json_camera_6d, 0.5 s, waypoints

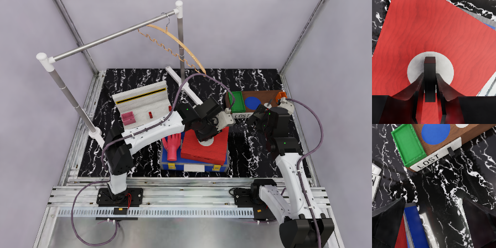R 320 -7 874, 16 -42 89, 89 46 5, 86. L 88 55 870, 47 30 83, 27 84 -47, 15. Camera 947, 0 -50 -86
{"right": {"position": [0.320, -0.007, 0.874], "rotation": [0.429, -0.782, -0.452, 0.888, 0.456, 0.054], "gripper": 0.086}, "left": {"position": [0.088, 0.055, 0.870], "rotation": [0.838, -0.446, -0.313, 0.274, 0.842, -0.466], "gripper": 0.015}}

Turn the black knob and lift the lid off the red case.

{"right": {"position": [0.320, -0.007, 0.874], "rotation": [0.429, -0.782, -0.452, 0.888, 0.456, 0.054], "gripper": 0.086}, "left": {"position": [0.085, 0.061, 0.871], "rotation": [0.863, -0.141, -0.486, -0.137, 0.860, -0.492], "gripper": 0.000}}
